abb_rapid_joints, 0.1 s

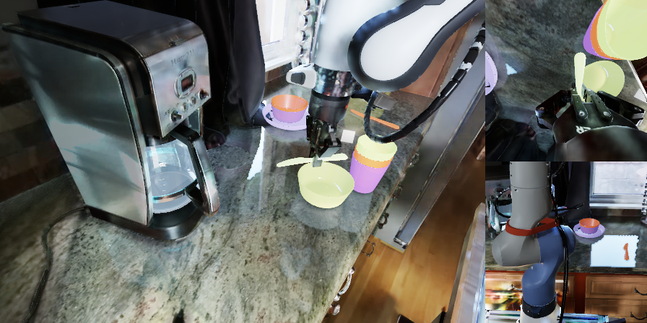R joints 25 -1 -18 -145 0 145 -43, 456 59 60, 1 1 -100, -76 64 0, 17. Camera 257 546 422, 53 -60 -60, -75 -66 1
MoveAbsJ [25.0,-1.4,-17.9,-145.0,-0.5,145.0,-43.1], vmax, fine, tool0;
g_MoveTo 17.0;

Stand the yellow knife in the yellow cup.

MoveAbsJ [25.2,-10.3,-17.3,-140.9,-4.0,131.7,-39.4], vmax, fine, tool0;
g_MoveTo 7.3;
